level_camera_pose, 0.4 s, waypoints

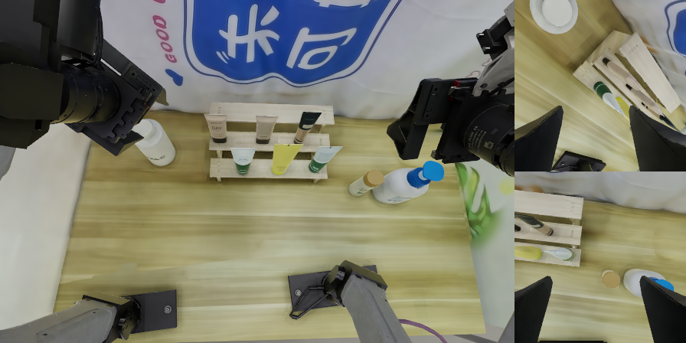R 267 338 189, -9 63 77, 99 -1 12, 87. L -151 377 212, -3 87 50, 61 -38 69, 65. Camera 663, 6 95 31, 100 -6 0
R567584297491563577599499512087 L462594303497587550561462569065

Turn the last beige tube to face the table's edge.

R567584297492563577599499512087 L443590290497574567596484522078
